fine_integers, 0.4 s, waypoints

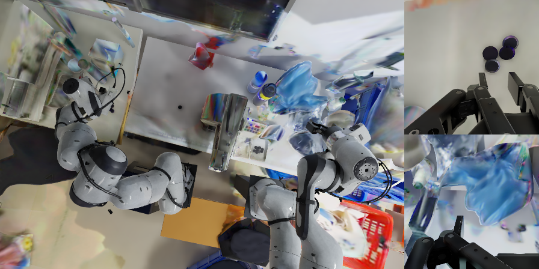R 351 -313 359, 49 0 -87, 0 100 0, 88. L 315 699 50, 0 0 -100, -98 18 0, 30. Camera 145 144 1326, 8 1 -100, 18 -98 0
35072,-31276,35896,12,26282,64,8780,31491,69850,4978,-20131,24078,42,3037

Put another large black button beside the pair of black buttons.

35072,-31277,35897,12,26282,64,8780,31517,69711,1175,-20176,24107,3,2942
